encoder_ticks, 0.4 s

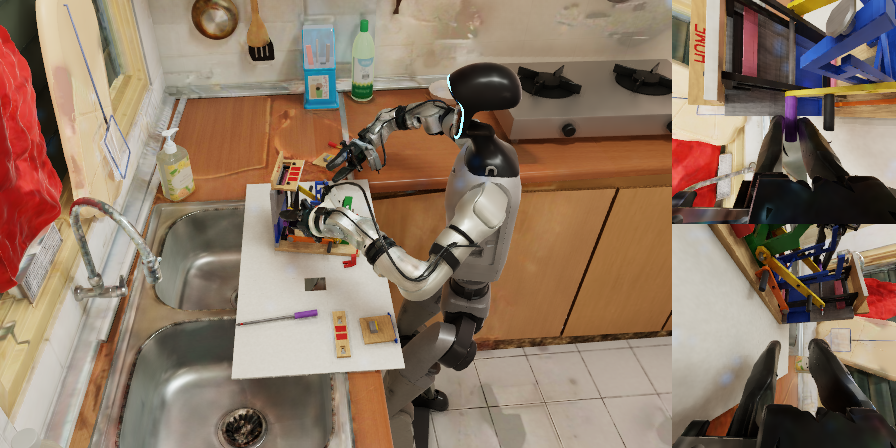R joints -55 -70 73 46 -13 -67 -14, 347 -170 78, 56 79 -25, 33 6 94, 30. L joints -42 48 -35 -10 15 22 -33, 405 78 116, 77 -47 -43, -50 -3 -87, 13. Camera 143 1033 919, 12 -76 -64, -99 -16 0
1425,1252,2879,2571,1897,1282,1887,30,1569,2593,1651,1935,2217,2297,1668,13

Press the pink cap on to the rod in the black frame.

1426,1194,2909,2537,1981,1294,1989,31,1569,2593,1651,1935,2217,2297,1668,0
